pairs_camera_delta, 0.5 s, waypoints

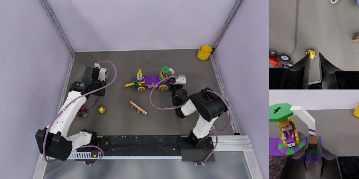R 251 -70 988, 1 -89 46, 100 0 -2, 16. L -192 13 902, 17 -7 98, 97 19 -15, 17. Camera 954, -4 -49 -87

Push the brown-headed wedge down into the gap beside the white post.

R: position x=+0 y=-1 z=-1 rotation rx=-3.0 ry=+1.4 rz=-0.6 grip=-16 | L: position x=+1 y=+0 z=+0 rotation rx=+0.0 ry=+0.2 rz=+0.1 grip=+1
